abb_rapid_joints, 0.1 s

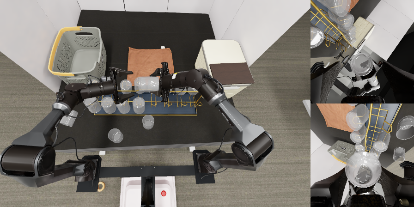R joints 31 90 -83 28 52 102, 328 -31 315, 34 63 -70, -91 3 -41, 65. L joints -5 88 -57 -88 61 -11, 332 70 311, 31 -92 -25, 59 -2 81, 97. Camera 0 0 850, 40 -6 -92, -5 -100 4
T_ROB_R: MoveAbsJ [31.3,89.7,-83.4,27.7,52.1,102.1], vmax, fine, tool0;
T_ROB_R: g_MoveTo 65.1;
T_ROB_L: MoveAbsJ [-4.7,87.7,-56.6,-88.0,61.0,-10.6], vmax, fine, tool0;
T_ROB_L: g_MoveTo 97.4;

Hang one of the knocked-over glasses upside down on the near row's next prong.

T_ROB_R: g_MoveTo 54.5;
T_ROB_L: MoveAbsJ [-11.8,88.5,-57.9,-90.2,54.3,-11.3], vmax, fine, tool0;
T_ROB_L: g_MoveTo 97.8;
